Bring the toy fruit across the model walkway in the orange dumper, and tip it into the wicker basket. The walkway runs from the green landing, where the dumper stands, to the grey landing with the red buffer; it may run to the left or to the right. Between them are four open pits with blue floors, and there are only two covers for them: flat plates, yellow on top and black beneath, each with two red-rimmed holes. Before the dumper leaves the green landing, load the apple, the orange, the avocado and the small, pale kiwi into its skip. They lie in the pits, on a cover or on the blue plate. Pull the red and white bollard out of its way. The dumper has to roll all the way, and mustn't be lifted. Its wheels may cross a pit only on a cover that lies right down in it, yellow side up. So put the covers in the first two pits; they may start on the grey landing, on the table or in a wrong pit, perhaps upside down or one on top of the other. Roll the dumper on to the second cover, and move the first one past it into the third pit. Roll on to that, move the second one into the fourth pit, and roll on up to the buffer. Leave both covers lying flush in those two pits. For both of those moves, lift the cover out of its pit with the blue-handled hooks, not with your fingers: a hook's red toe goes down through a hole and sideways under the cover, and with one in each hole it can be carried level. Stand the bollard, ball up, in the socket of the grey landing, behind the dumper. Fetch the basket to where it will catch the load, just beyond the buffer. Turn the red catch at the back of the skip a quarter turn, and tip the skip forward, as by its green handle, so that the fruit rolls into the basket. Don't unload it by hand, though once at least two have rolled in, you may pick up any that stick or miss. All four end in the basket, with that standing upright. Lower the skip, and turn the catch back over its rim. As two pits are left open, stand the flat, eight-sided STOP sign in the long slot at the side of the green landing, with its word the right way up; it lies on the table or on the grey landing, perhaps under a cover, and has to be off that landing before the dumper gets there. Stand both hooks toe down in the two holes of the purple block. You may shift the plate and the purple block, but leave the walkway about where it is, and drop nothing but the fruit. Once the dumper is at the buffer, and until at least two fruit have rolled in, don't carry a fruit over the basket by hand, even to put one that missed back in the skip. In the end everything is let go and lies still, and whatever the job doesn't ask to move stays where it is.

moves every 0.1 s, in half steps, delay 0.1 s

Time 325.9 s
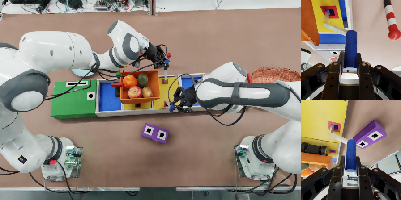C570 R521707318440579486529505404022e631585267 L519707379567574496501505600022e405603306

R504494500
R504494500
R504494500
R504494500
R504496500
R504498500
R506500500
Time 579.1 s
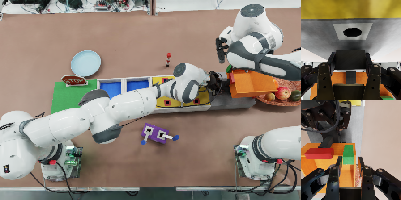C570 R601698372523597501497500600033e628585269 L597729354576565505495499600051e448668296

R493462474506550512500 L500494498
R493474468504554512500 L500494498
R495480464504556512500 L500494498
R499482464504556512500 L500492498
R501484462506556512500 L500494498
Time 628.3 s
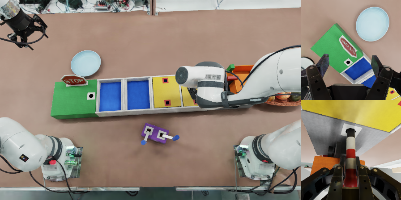C570 R586717355566570526463500593020e615589287 L373661378499600501563500578076e350588259

R500522500
R500522500
R500518500
R500512500
R500506500
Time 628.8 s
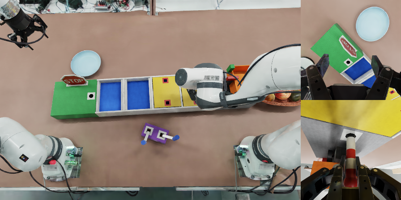C570 R586721355566570526463500593020e613590290 L373661378499600501563500578076e350588259

hold
hold
hold
R500500502500500500529
R500500500500500500529
R500500500500500500529
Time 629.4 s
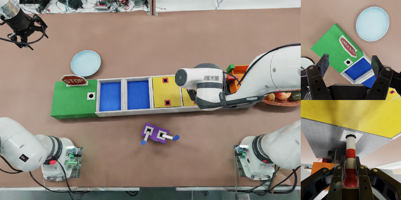C570 R586721355566570526463500593029e613590290 L373661378499600501563500578076e350588259

R500500500500500500520
R500500500500500500507
hold
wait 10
R482480492
R466462485
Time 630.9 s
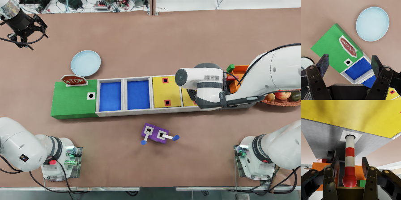C570 R585721356566570527463500593049e613590290 L373661378499600501563500578076e350588259

R449442477
R437426467
R456420483500510508500
R480416506500518516500
R517422532501524524500
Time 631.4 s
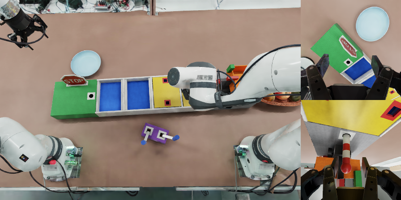C570 R575711356565571528464496593049e614589288 L373661378499600501563500578076e350588259

R543428549501528528500
R551440547499526528500
R551446549499524530500
R547450549499524532500
R541454541499522530500
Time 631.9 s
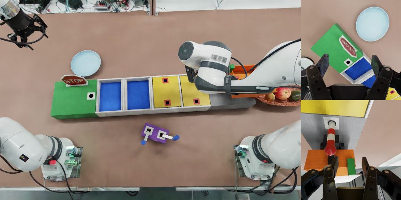C570 R583701368558579520482488598049e620587284 L373661378499600501563500578076e350588259

R541452543501522532500
R541448545501524532500
R535452541501522530500
R543444543501524534500
R549438545503528538500
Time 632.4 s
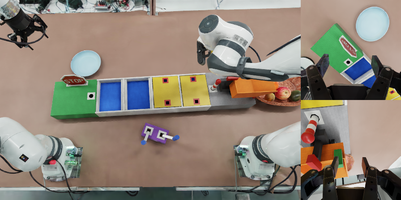C570 R592694379548587515501483598049e626586281 L373661378499600501563500578076e350588259

R559428541503532540500
R567420538503536542500
R571414524501536542500
R570412514501536542500
R572410498501536540500
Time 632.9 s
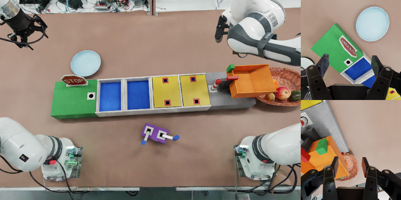C570 R606683389530595508530483594049e632585277 L373661378499600501563500578076e350588259

R574408484499536540500
R575406468497538540500
R577402460495538540500
R567410458495532536500
R555418459495526532500
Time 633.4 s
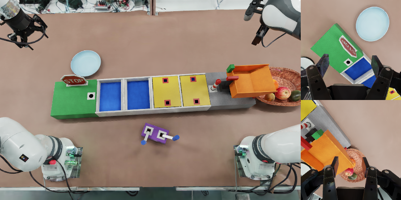C570 R623668387511599502557493582049e637585270 L373661378499600501563500578076e350588259

R527444469497514524500
R503466476500506516500
R486482482500500512500
R480488484498496510500
R480488484498496510500
